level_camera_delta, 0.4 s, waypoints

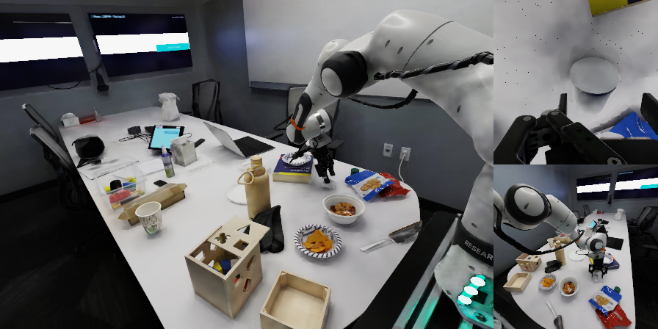R 327 552 952, 32 92 -22, 57 0 82, 75. Camera 594, -4 42 91, 100 10 0

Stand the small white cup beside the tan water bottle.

R506527487502495503499
